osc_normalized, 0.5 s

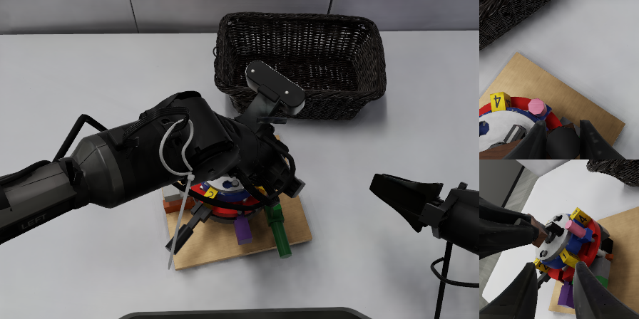R 235 -173 207, 58 77 -26, 40 -55 -74, 24. L 287 -37 191, 42 -38 -82, -69 -73 -1, 18. Camera -9 9 698, 50 -1 -87, -1 -100 1

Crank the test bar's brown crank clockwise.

[0.000, 0.000, 0.000, 0.000, 0.000, 0.000, 0.53, -0.144, 0.329, -0.014, 0.000, 0.000, 0.000, 1.00]
